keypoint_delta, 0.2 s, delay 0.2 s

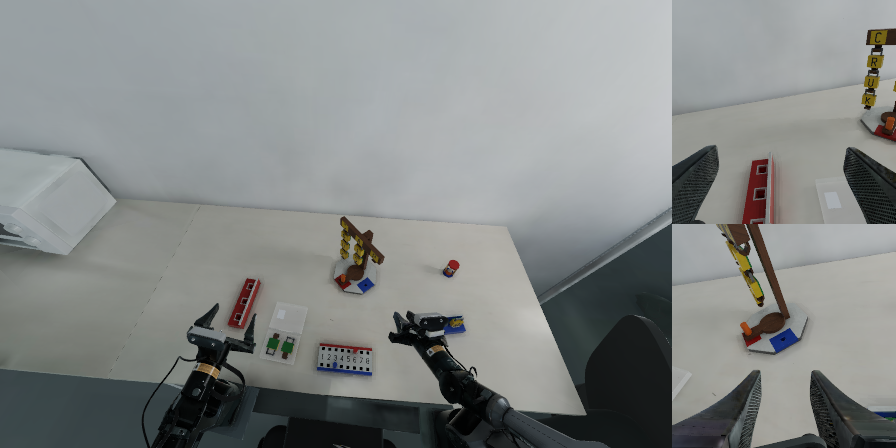R 213 759 278, -30 44 84, 94 29 19, 38. L -252 705 259, 17 17 97, 97 15 -20, 100. Camera 917, 2 78 63, 100 -2 0

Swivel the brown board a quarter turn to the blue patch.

R407534569516524499529508497
